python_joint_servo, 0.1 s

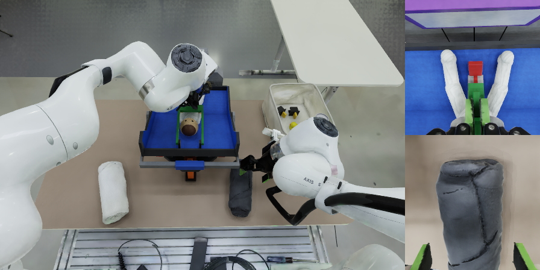R joints 35 -30 -11 -157 16 137 23, 347 -203 106, 5 34 -94, -16 -93 -34, 86. L joints -10 12 -30 -97 31 128 -53, 599 13 253, 50 -1 -87, -2 -100 0, 9. Camera 0 2 897, 55 -3 -83, -2 -100 3
right.servo_j([0.608, -0.527, -0.200, -2.745, 0.287, 2.385, 0.406])
right.gripper.move(0.086)
left.servo_j([-0.175, 0.202, -0.525, -1.695, 0.533, 2.235, -0.922])
left.gripper.move(0.009)

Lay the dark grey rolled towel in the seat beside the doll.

right.servo_j([0.617, -0.503, -0.199, -2.752, 0.303, 2.415, 0.396])
left.servo_j([-0.176, 0.204, -0.525, -1.702, 0.533, 2.236, -0.925])
left.gripper.move(0.024)
